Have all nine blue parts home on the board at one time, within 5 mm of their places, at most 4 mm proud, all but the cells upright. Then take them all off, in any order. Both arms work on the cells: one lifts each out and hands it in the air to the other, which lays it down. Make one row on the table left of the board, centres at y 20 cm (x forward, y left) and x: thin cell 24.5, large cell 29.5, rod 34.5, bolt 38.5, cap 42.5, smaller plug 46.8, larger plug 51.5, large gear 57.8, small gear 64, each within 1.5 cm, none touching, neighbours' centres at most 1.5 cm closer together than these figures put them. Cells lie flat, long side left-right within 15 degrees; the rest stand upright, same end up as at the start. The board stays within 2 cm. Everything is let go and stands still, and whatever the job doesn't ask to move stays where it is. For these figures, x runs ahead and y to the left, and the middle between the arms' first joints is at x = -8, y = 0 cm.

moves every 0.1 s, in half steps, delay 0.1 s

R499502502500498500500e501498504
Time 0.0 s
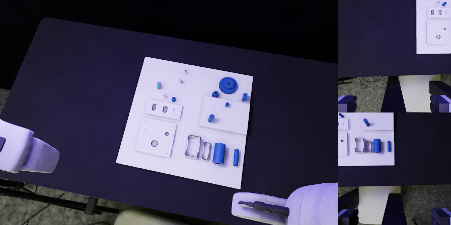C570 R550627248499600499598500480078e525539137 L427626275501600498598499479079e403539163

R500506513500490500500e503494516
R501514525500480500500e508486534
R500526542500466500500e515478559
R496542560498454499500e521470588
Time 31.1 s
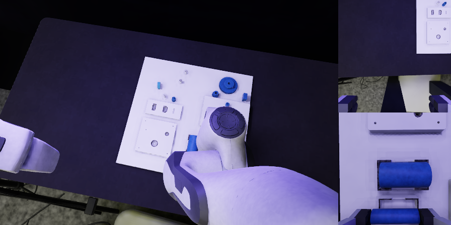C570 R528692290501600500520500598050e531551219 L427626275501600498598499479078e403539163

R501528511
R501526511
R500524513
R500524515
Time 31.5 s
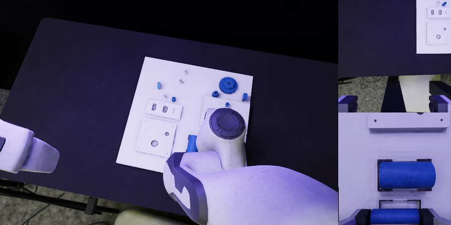C570 R528693290501600500520500598050e531552220 L427626275501600498598499479078e403539163

R502524515
R501524517
R502524520
R502524520
R502524520
R502522520
R502522520
R501520517
R503516511
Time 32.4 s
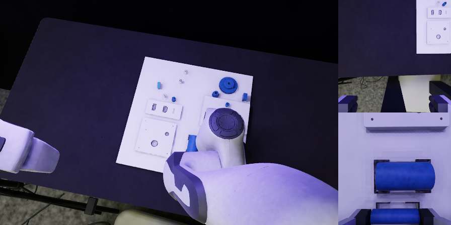C570 R528694291500600500520500598050e531553222 L427626275501600498598499479078e403539163

R502510507
R503502503
R501496503
R501492503
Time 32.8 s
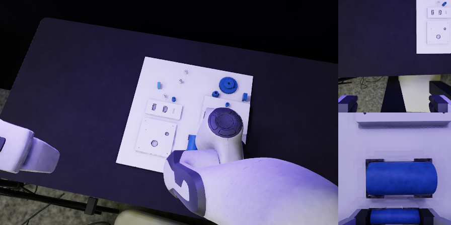C570 R528697292500600500521500598050e531555224 L427626275501600498598499479078e403539163

R501492503
R502496501
R500502500
R501506498
R501510498
R501510498
R501510498
R501510498
R501508498
R501508498
R501508498
R501508498
R501508498
R501504498
R500498500
R500498500500500500514
R500498500500500500512
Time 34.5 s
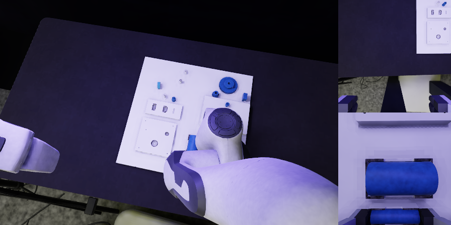C570 R528697292500600500520500598050e531555224 L427626275501600498598499479078e403539163

R500500500500500500510
R499502496
R499504491
R499504489
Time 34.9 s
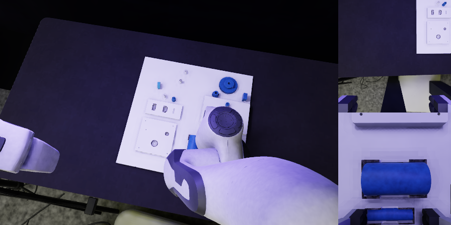C570 R528697293500600501520499598060e531555224 L427626275501600498598499479078e403539163

R499504489
R499504491
R499488489
R499474489
R499446489
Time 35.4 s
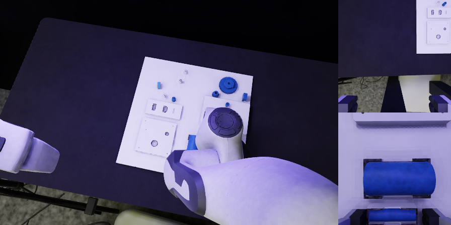C570 R528697292500600500520500598060e531555224 L427626275501600498598499479078e403539163

R499422489
R499416489
R498422487
R498444485
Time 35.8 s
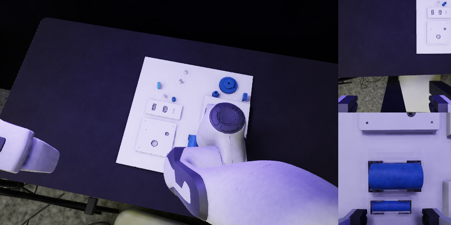C570 R528691293501600500520500598060e531552220 L427626275501600498598499479078e403539163

R498464485
R498480485
R498486487
R497488489
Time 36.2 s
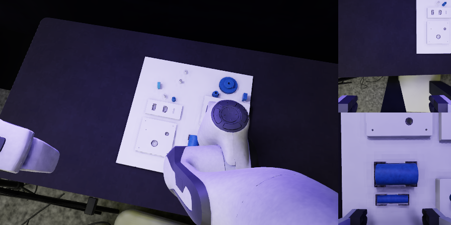C570 R528687292501600500520499598060e531549217 L427626275501600498598499479078e403539163

R497486491
R496486492
R498486493
R497490495
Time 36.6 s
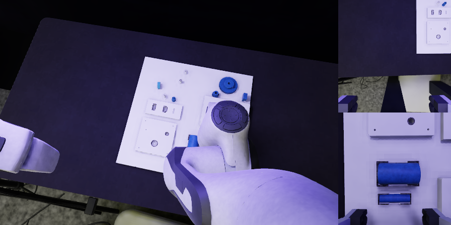C570 R528686291501600500520500598060e531548216 L427626275501600498598499479078e403539163

R499494497
hold
hold
R499504502
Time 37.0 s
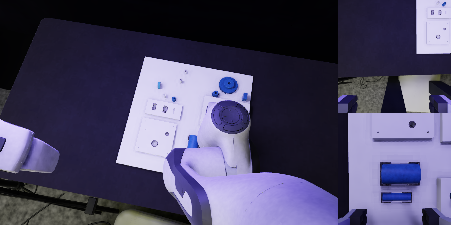C570 R528684291501600500520500598060e531547215 L427626275501600498598499479078e403539163

R499504502
R499504502
R499504502
R499504502
R499504502
R499504502
R499504502
R499504502
R499504502
R499504502
R499504502
R499504502
R499502504
R499502504
R499500504
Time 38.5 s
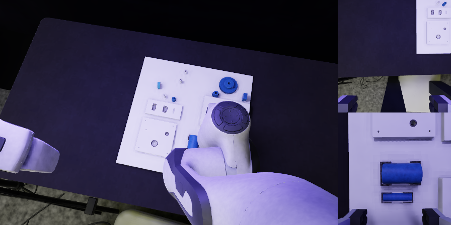C570 R528685290501600500521500598060e531548215 L427626275501600498598499479078e403539163

R500500506502502501500e501502503
R501500509502506501500e501504504
R502500515502516501500e502504507
R502502520500526500500e501508511
R501504525500536500500e502510515
R501504530500546500500e501512517
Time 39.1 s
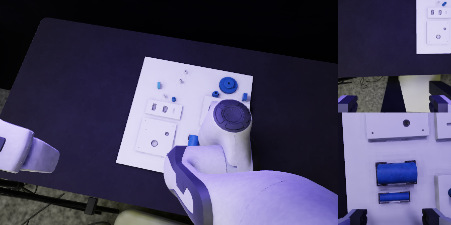C570 R528685292500600500527500596060e531548215 L427626275501600498598499479078e403539163

R503506532498554499500e500514519
R504506535498560499500e502516521
R505506539498564499500e501518523
R506506542498568499500e503520524
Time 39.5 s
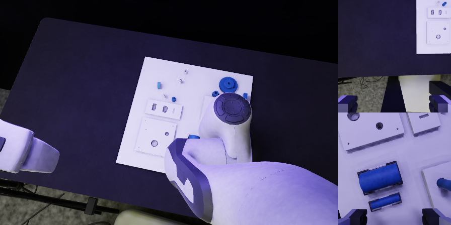C570 R529685296500600501548499588060e531549217 L427626275501600498598499479078e403539163

R507506544498572499500e503520524
R507506544498576499500e502522526
R509506547498576499500e502522526
R509506545498576499500e502522526
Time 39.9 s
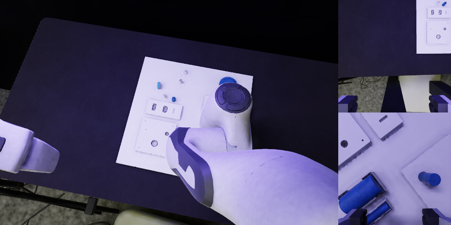C570 R530686301500600501575499566060e532552220 L427626275501600498598499479078e403539163

R509504545498576499500e503522524
R510504543498574499500e503522524
R508504542498572499500e504522522
R509504538498568499500e502522521
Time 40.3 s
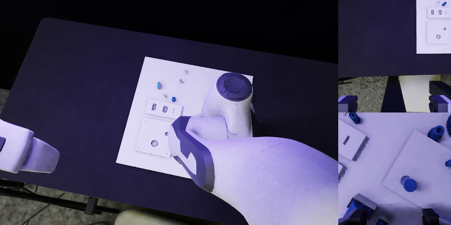C570 R531686308500600501594500533060e532555224 L427626275501600498598499479078e403539163

R508504536498564499500e502520520
R506504533498558499500e503518518
R506504529498552499500e502516515
R505502525498544499500e500514513
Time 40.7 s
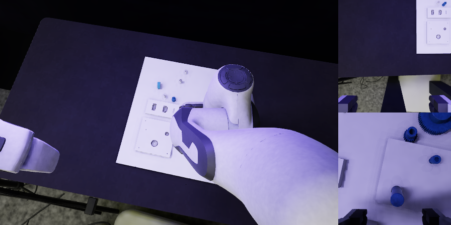C570 R532687313500600501600500498060e533558227 L427626275501600498598499479078e403539163

R504500520498534499500e501512511
R502498513498524499500e500508506
R501498509498516499500e499504504
R501498504498510499500
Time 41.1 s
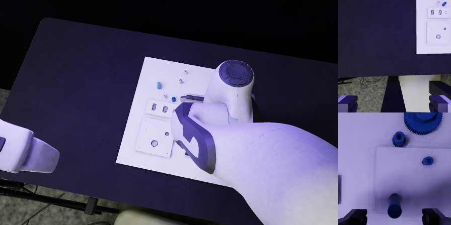C570 R533688316499600501599501483060e533559228 L427626275501600498598499479078e403539163

R501496503496508499500
R501496503497506497500
R501496504499506497500
R501496504
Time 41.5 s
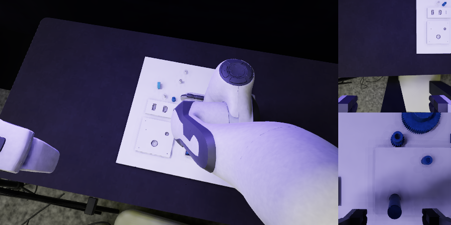C570 R533688316499600500598501481060e533559228 L427626275501600498598499479078e403539163

hold
hold
hold
hold
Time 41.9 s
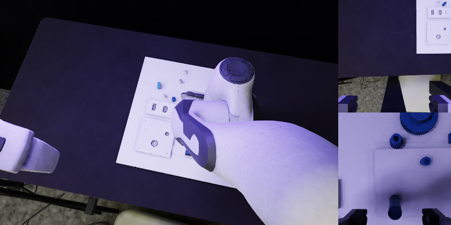C570 R533687316499600500598501479060e533560228 L427626275501600498598499479078e403539163

R502514501499498497477
R502524501499498497477
R504528501501498498490
R503528503501498498510
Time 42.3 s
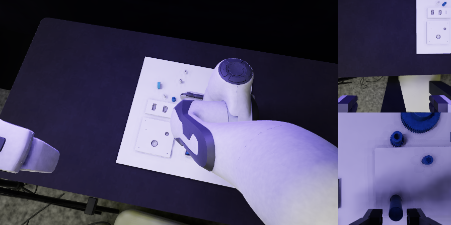C570 R532689316499600499598501479031e533560229 L427626275501600498598499479078e403539163

R505526506
R504522508
R504520508
R505518506
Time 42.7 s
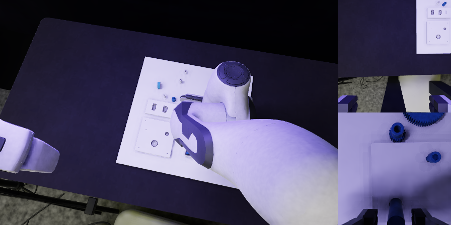C570 R532693316499600498598501479036e533563231 L427626275501600498598499479078e403539163

R505512506
R505506506
R505502506
R505500506
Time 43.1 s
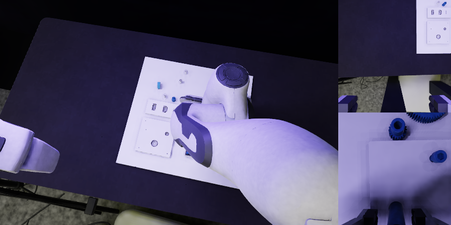C570 R532695316499600498598501479036e533564232 L427626275501600498598499479078e403539163

R505500504
R504500501
R504500499
hold
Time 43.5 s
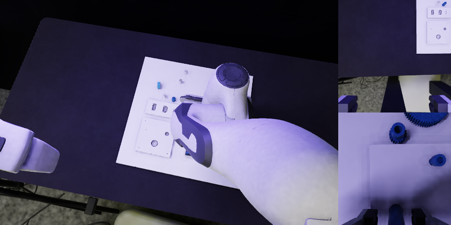C570 R532695317499600500598501479036e533564232 L427626275501600498598499479078e403539163

hold
hold
R499500496500500500464
R499500497500500500464
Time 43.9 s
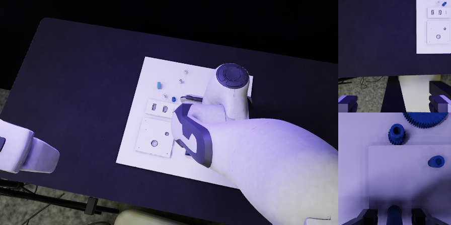C570 R533695317500600500598500480028e533564232 L427626275501600498598499479078e403539163

R499500496500500500482
R499500496500500500486
R499500496500500500486
R499500496500500500486
R499502496
R499504496
R499504496
R499504496
R499504496
R501504496
R499504496
R499504496
R499504496
R499504496
R499498496
R500492494
R500484492
R500474492
R500466492
R500458494
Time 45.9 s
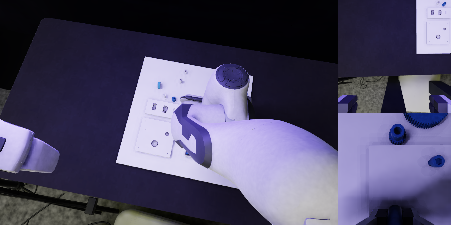C570 R533694317500600500598500480015e533564232 L427626275501600498598499479078e403539163

R500444494
R500430494
R472432483
R444438470
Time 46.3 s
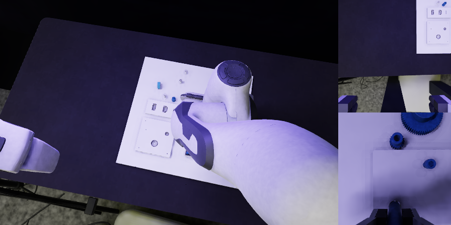C570 R533690317500600501598500480015e532561230 L427626275501600498598499479078e403539163

R432452462
R418468454
R415476450
R415482450
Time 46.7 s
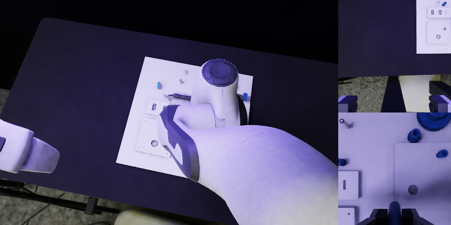C570 R523685313500600501598500480015e529557226 L427626275501600498598499479078e403539163

R440482463
R440482465
R436482463
R423482459
